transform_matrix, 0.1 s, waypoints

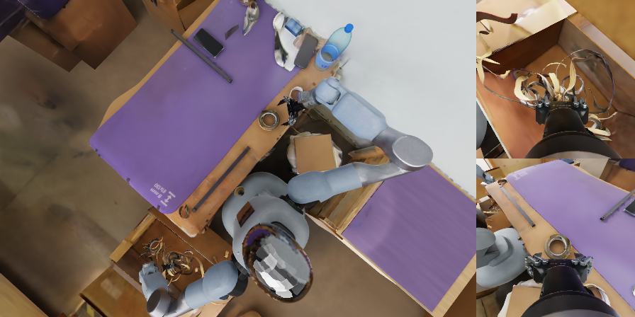R 269 -466 715, 32 38 -87, 77 -64 0, 103. L 174 695 266, -22 12 -97, 60 80 -3, 60. Camera 229 -94 1739, 5 -6 -100, -75 -66 0
right matrix: 0.558 0.768 0.316 0.269 0.665 -0.641 0.383 -0.466 0.496 -0.004 -0.868 0.715; gripper: 0.103
left matrix: -0.768 0.602 -0.218 0.174 0.591 0.797 0.123 0.695 0.248 -0.034 -0.968 0.266; gripper: 0.060

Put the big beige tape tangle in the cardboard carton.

right matrix: 0.554 0.769 0.319 0.269 0.673 -0.639 0.373 -0.467 0.491 0.008 -0.871 0.716
left matrix: -0.768 0.599 -0.225 0.170 0.586 0.800 0.129 0.700 0.257 -0.033 -0.966 0.248; gripper: 0.092
